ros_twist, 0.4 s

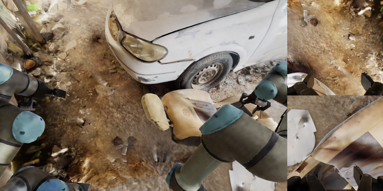R 500 -631 422, 0 0 -100, 44 90 0, 63. L 377 393 603, 47 2 -89, 0 100 2, 88. Camera -51 -57 1171, 63 4 -78, 7 -100 0

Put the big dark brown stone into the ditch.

right_twist: {linear: {x: 0.000, y: 0.000, z: 0.001}, angular: {x: 0.00, y: 0.00, z: 0.00}}
right_gripper: {position: 0.064}
left_twist: {linear: {x: 0.177, y: -0.107, z: -0.156}, angular: {x: -0.04, y: 0.17, z: 0.04}}
left_gripper: {position: 0.088}
